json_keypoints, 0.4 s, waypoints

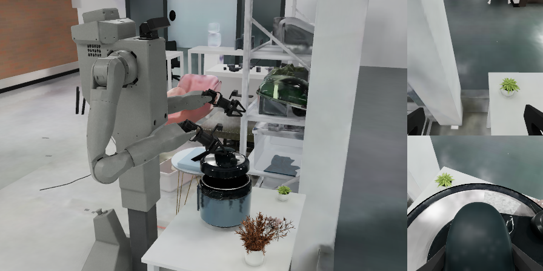R 458 22 359, 76 32 -56, 40 -92 1, 53. L 447 437 435, 92 1 -39, 1 -100 -2, 89. Camera 936 -1670 1080, -31 89 -34, 95 33 0
{"right": {"points": [366.8, -16.0, 427.3, 443.6, 55.9, 359.0, 472.6, -10.9, 360.0]}, "left": {"points": [337.0, 434.7, 481.9, 447.6, 381.9, 433.4, 446.9, 491.1, 436.0]}}

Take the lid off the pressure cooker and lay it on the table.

{"right": {"points": [336.5, 128.4, 431.5, 409.0, 198.2, 364.2, 427.5, 171.6, 364.3]}, "left": {"points": [337.0, 434.6, 482.0, 447.6, 381.7, 433.4, 447.0, 490.9, 436.1]}}
